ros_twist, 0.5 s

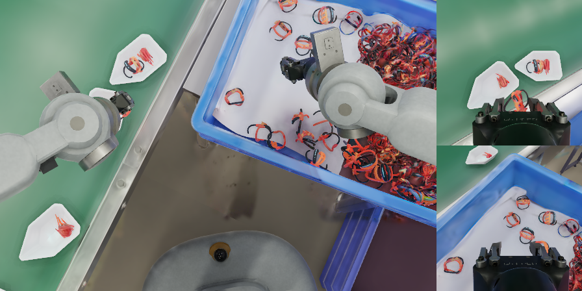R 513 -221 111, 53 1 -85, 10 -99 5, 53. L 466 152 102, 33 -5 -94, 45 -87 21, 44. Camera 205 -6 1055, 16 -3 -99, -16 -99 0

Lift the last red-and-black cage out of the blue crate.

right_twist: {linear: {x: 0.021, y: -0.030, z: -0.029}, angular: {x: 0.06, y: 0.16, z: -0.24}}
right_gripper: {position: 0.053}
left_twist: {linear: {x: 0.002, y: 0.046, z: -0.025}, angular: {x: 0.03, y: 0.09, z: 0.25}}
left_gripper: {position: 0.000}
